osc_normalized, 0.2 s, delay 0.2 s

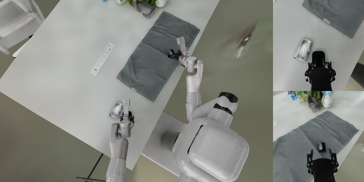R 339 -542 90, 53 -46 -71, -67 -75 -1, 70. L 412 20 45, 17 -31 -93, -87 -49 1, 30. Camera 301 92 1246, 12 -21 -97, -88 -48 0

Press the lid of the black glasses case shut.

[0.000, -0.030, -0.064, -0.046, -0.034, 0.050, -1.00, -0.014, 0.061, 0.171, 0.000, 0.000, 0.000, 0.14]
